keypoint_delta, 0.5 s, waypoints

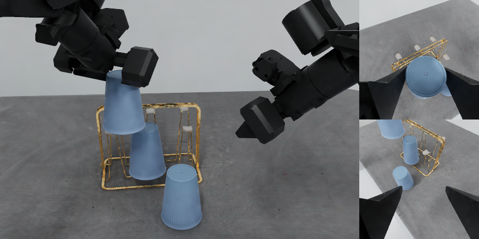R 131 279 532, -53 72 45, 65 0 76, 75. L -108 226 610, 30 72 63, 90 1 -43, 57. Camera 491, 0 45 89, 100 0 0

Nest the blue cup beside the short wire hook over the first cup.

R515492502497499495502500502 L587533446512499479538498494
